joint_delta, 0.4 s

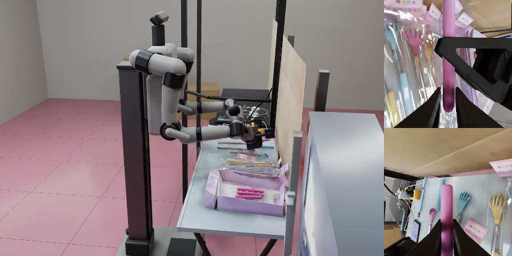R joints 12 6 -3 -111 53 63 -5, 513 -6 130, 48 76 -44, 16 -57 -81, 11. L joints 17 12 -5 -118 58 66 -1, 463 1 124, 41 -78 -47, -17 -57 80, 16. Torso joints 685. Base. Camera 371 -1763 828, -10 93 -34, 99 11 0

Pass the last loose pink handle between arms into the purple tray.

R500500501491502509510496 L504499514490509512501510 B500500500
